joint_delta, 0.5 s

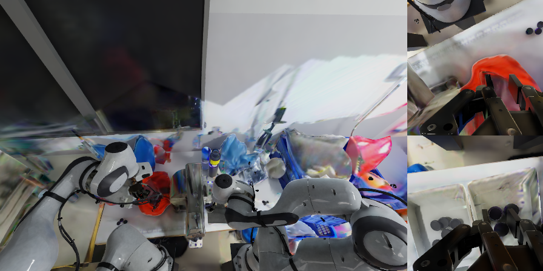R joints 80 -43 -55 -172 -44 130 66, 208 -71 117, -7 0 -100, 0 100 0, 29. L joints -36 -70 38 -159 31 85 -5, 221 310 281, -16 0 -99, 33 94 -5, 28. Camera -52 35 1065, 65 -3 -76, 0 -100 3

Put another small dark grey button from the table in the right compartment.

R480402560519537383495499 L644420752399790584673499
